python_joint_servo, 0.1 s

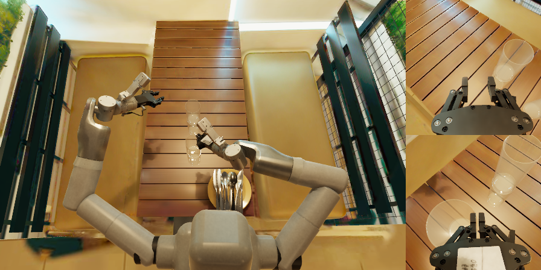R joints 109 34 -98 -113 126 29 -37, 450 75 295, 55 56 -62, 72 -69 1, 4. L joints -99 57 82 -71 -66 42 -45, 607 263 365, 60 -59 -54, -70 -71 0, 29. Camera 68 54 1231, 39 0 -92, 4 -100 1
right.servo_j([1.899, 0.599, -1.716, -1.971, 2.205, 0.500, -0.638])
right.gripper.move(0.004)
left.servo_j([-1.729, 0.997, 1.437, -1.236, -1.154, 0.736, -0.792])
left.gripper.move(0.029)

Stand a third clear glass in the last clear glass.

right.servo_j([1.909, 0.565, -1.714, -1.929, 2.233, 0.530, -0.639])
right.gripper.move(0.000)
left.gripper.move(0.030)
